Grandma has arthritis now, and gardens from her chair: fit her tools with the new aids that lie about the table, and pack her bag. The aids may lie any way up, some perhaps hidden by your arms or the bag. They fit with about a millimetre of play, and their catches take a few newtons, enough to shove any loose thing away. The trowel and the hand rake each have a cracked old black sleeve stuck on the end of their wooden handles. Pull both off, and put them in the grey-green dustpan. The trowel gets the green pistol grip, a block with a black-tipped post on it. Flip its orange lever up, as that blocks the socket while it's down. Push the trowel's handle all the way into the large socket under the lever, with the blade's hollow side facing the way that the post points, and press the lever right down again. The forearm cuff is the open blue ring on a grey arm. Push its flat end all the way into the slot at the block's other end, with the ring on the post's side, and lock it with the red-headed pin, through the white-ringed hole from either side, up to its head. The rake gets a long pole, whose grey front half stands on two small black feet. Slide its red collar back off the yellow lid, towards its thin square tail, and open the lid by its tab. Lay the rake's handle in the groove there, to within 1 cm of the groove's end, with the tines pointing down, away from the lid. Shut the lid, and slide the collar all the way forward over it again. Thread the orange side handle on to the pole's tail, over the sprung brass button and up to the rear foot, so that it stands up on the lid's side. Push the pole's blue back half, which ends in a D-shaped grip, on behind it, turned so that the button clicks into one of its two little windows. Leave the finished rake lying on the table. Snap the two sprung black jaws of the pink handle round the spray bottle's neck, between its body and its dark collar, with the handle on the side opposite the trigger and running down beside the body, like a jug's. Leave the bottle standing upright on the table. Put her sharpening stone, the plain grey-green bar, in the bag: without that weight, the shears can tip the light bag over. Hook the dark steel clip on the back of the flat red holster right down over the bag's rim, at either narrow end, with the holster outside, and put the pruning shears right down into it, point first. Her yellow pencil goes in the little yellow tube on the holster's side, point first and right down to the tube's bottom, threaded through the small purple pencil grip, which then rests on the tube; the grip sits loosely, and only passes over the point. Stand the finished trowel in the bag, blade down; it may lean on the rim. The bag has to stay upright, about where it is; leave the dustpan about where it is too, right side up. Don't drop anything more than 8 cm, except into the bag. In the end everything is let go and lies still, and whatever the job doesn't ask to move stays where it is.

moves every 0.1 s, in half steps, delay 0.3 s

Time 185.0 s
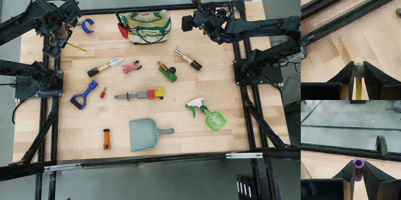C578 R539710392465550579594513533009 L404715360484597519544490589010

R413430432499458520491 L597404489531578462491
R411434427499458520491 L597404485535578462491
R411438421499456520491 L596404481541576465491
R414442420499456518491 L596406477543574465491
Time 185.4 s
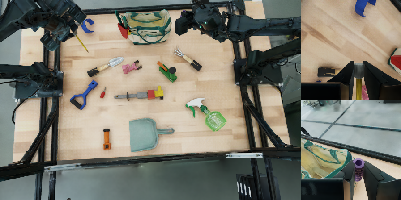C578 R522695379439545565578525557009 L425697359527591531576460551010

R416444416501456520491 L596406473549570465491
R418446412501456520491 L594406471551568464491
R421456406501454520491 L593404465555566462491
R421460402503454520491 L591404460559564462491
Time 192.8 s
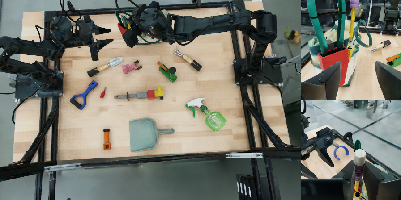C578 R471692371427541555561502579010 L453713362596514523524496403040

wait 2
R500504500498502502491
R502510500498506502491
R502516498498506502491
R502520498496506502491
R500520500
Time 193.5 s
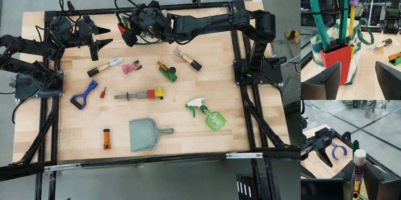C578 R471692371427541556562502579010 L454714362596515523524496403040

R498520500
R498524500
R498526500
R498532502
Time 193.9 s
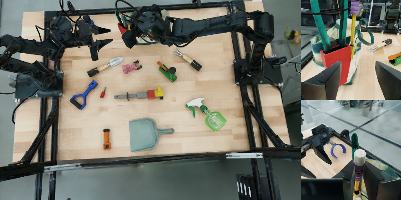C578 R471696371429541557564505576010 L454714362596515523524496403040

R498534502
R498534502
R498534500
R498528500
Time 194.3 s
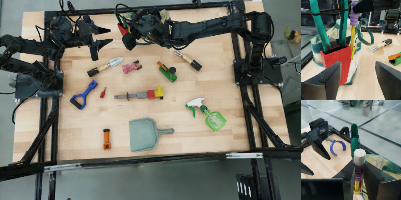C578 R471701371429541557564505576010 L454714362596515523524496403040

R498524500
R500514502
R500506502
hold
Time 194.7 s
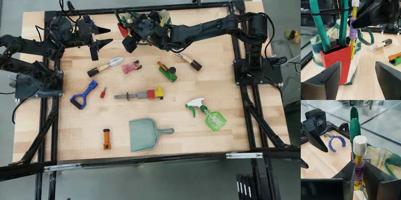C578 R470707372429541557564505576010 L454714362596515523524496403040

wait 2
R500500500500500498514
R500500500500500498513
R500500500500500500510
hold
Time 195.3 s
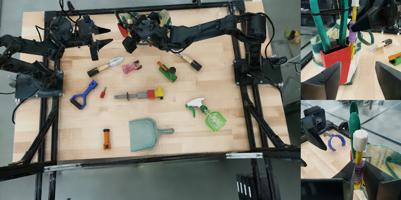C578 R470707372429541557564505576010 L454714362596515523524496403040

hold
hold
hold
hold
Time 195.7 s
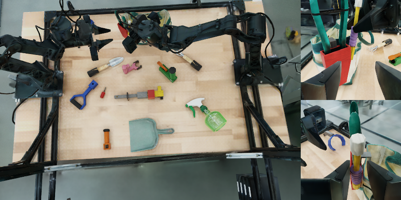C578 R470707372429541557564505576021 L454714362596515523524496403040

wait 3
R511496491 L497512488483498515500
R519490483 L494522477466496530500
R543476465 L488534465452494551500
R562466450500498498500 L487536459448494560500
R580460448497492488500 L483538457453492569500
R592458452494486477500 L481538459459494571500
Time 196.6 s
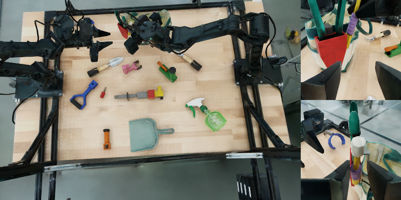C578 R473706370429541557564504577021 L453717359592532521527484405040

R600472455492482471500 L481538459469496574500
R604490453492480471500 L479538458472496576500
R606514452490482469500 L479536458480500579500
R606524453490482469500 L479534462486502581500
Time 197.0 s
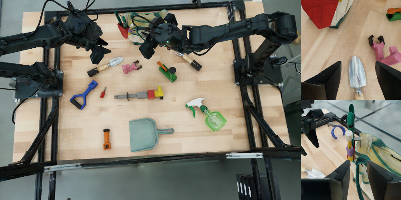C578 R489698360430550552560500580021 L450724351565575508542473413040

R587534464492486475500 L482528467493506568500
R566540473493488481500 L484522475498506556500
R535524486497494490500 L491512487500504530500
R512506495 L496504496501502510500
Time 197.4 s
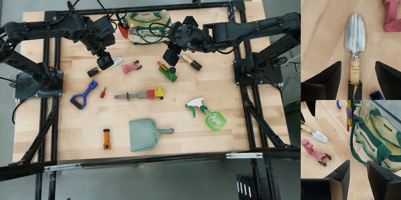C578 R509700351437566540548494587021 L446731344517599497552488416040

hold
hold
hold
hold
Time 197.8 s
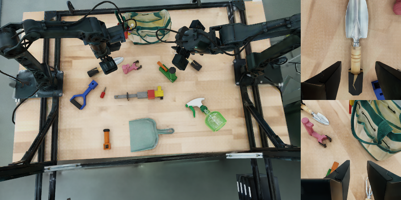C578 R516704349440571536545493589021 L444734341498600496552498414040

L500516498
L498534498
L496550498
L496558498502500500500
L498554498
L498548498
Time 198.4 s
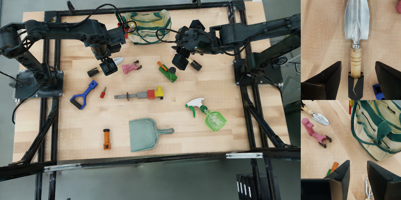C578 R516704349439571536545493589021 L444738341498600496552498414040

L500532500
L500520500
L500508500500500498460
L500504500500500500460
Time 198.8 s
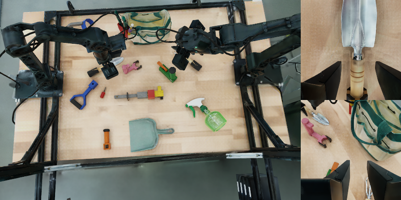C578 R516704349439571536545493589021 L444748340498600497551499414040

L500500500500500500473
L502498500500500500484
L500500500500500500484
L500500500500500500484
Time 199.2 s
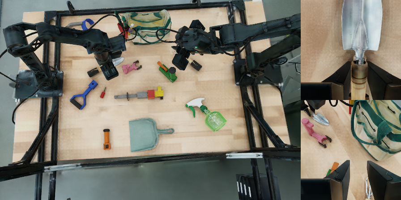C578 R516704349439571536545493589021 L443750340498600497551499414017

L498478500
L500454500
L500426500
L498414500
L498444500
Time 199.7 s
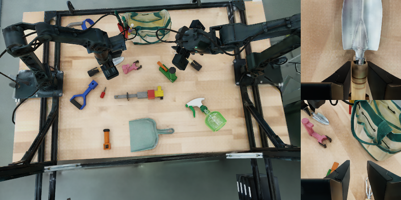C578 R516704349439571536545493589021 L444746340498600497551499414017

L500480500
L502500500
hold
hold
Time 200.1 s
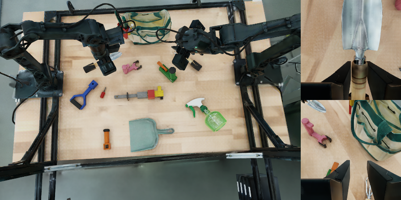C578 R516704349439571536545493589021 L443735340498600497551499414017

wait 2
R490472499493508516505 L480474495505490486490
R480442499486516531505 L461448489508480475490
R470408498476524548510 L461408491511466457490
R466392498470526558508 L468382496514458445490
R464384497465526562511 L497368508513454437490
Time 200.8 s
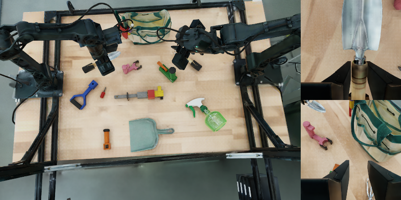C578 R515701349436568536547498588023 L441732340503600499555498416017

R462384497461524563508 L523370516509454434490
R462384497459520563511 L548370526503460434490
R464384497459518563508 L560374530501464436490
R470400496464512552509 L568380535498468440490
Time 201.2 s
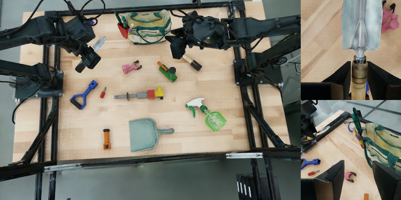C578 R508677349418544536555542572038 L439705341542589517574477437017

R474420496469508542505 L571384537496472440490
R486458499484504523500 L579392540494476441490
R496488500495502508500 L585396542494480445490
L591404547494482449490
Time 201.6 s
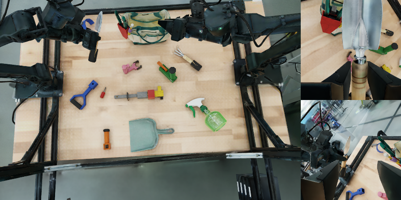C578 R503657349409521537539576552048 L451681348570565530570445455017

L595412549493486453490
L601420549493490457490
L603424550493492459490
L587438544494494468490
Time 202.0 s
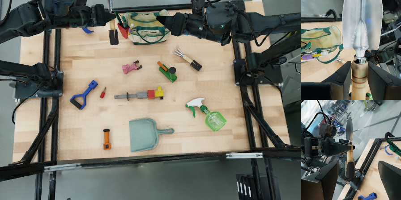C578 R503655349409519537537579550048 L469663358584538538552422465017

L571452537496494474490
L539472519499498486490
L514488505
hold
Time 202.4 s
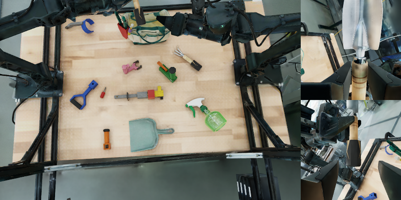C578 R503655349409519537537579550048 L487651367589520542534411471017

hold
R477502508
R457506517500502502500
R450508520
R455508519
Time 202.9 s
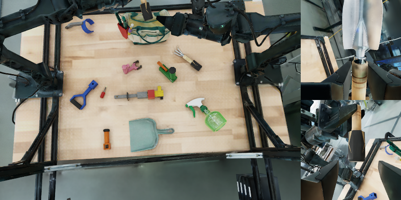C578 R502655349409519537537579550048 L489650368589518542532410471017

R465506514
R475504510
R488500503500500500460
R496500502500500500460
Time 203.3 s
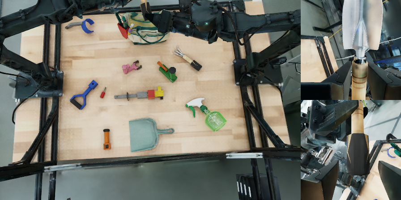C578 R493657353409519538537579549048 L489650368589518542532410471017

R500500500500500500463
R500500500500500500473
R500500500500500500473
R500500500500500500473
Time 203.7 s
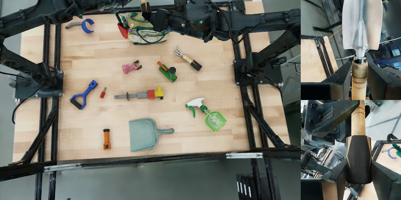C578 R491658354409519538537579549028 L489650368589518542532410471017

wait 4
R502504494
R503506486
R506510478
R508514475
R508516471
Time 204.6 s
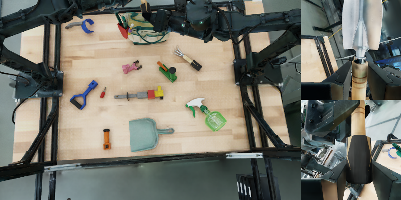C578 R491658353409519538537579549028 L489650368589518541532410471017

R508516471
R508516469
R510516467
R511516465
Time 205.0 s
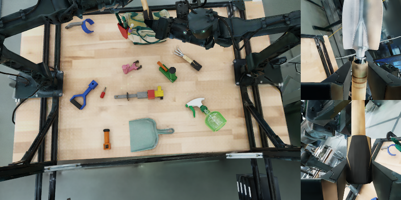C578 R493660348410518539537578550028 L489650368589518541532410471017

R511518465
R506510478
R503504492
hold
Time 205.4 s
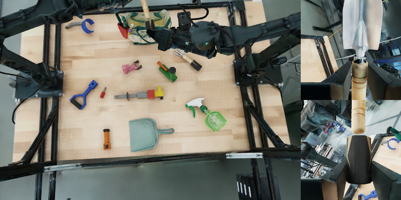C578 R495664340409519538537578550028 L489650368589518542532410471017

hold
hold
hold
hold
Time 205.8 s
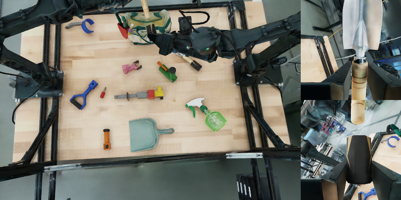C578 R495665339409519538537578550028 L489650368589518542532410471017

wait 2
R494524477507492488490
R487548457512482479490
R481578430520472467490
R480592416525466462490
R481600408527464460490
R481598408525464460490
R483596409525462462490
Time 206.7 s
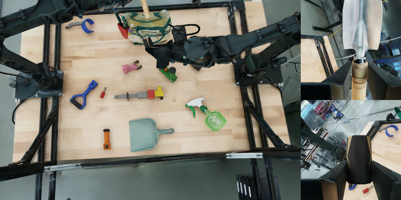C578 R492675329409530528541567562028 L489650368589518542532410471017

R485596409525460462490
R489596407525460462490
R489596407525460464490
R491596405525460466490
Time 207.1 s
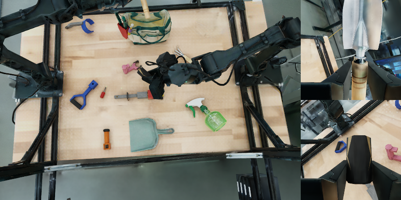C578 R488695311415551512537542582028 L489650368589518542532410471017

R493594405523460466490
R497594406523458466490
R497594406521458465490
R498594414518462469490
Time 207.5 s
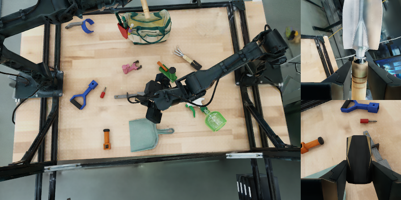C578 R485718288431572500517517597028 L489650368589518542532410471017

R499592424516468473490
R501582458509482485490
R501570486502494494490
R498546500
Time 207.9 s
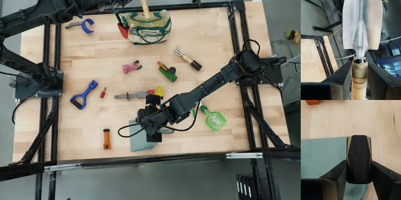C578 R484735272447585494495504600028 L489650368589518542532410471017

R498526500
R498506500500500502514
R500504500500500500514
R502504500500500498512
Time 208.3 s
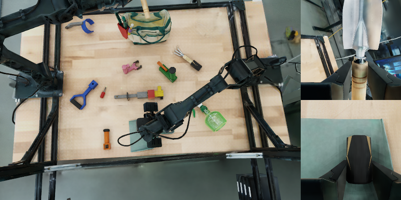C578 R484747269452587494490502600028 L489650368589518542532410471017

hold
hold
hold
hold
